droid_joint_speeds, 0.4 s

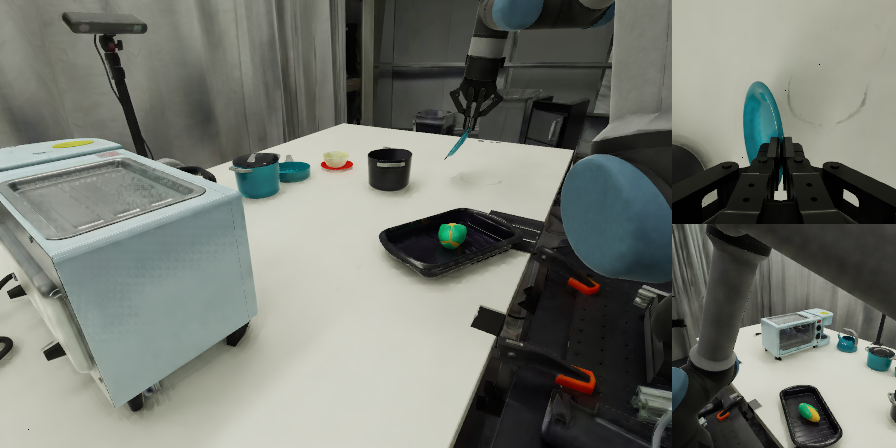R joints -239 -66 94 -119 -85 19, 454 -453 148, 8 3 -100, -97 -21 -9, 3. Camera 187 496 348, 52 -72 -45, -82 -58 -3

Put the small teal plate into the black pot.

[0.24, -0.10, 0.03, -0.06, 0.20, 0.26, 0.99]
